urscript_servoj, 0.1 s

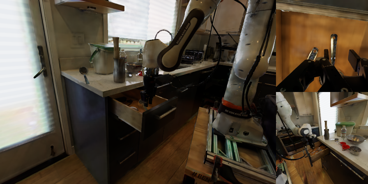R joints -6 1 18 -152 -5 153 24, 409 88 -64, -1 -3 -100, 13 99 -3, 37. Camera 135 741 267, 44 -83 -35, -87 -49 6
servoj([-0.1066, 0.0230, 0.3187, -2.6494, -0.0922, 2.6761, 0.4236])
rq_move(144)

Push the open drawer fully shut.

servoj([-0.0874, -0.1836, 0.3773, -2.6382, -0.0955, 2.4073, 0.5089])
rq_move(255)
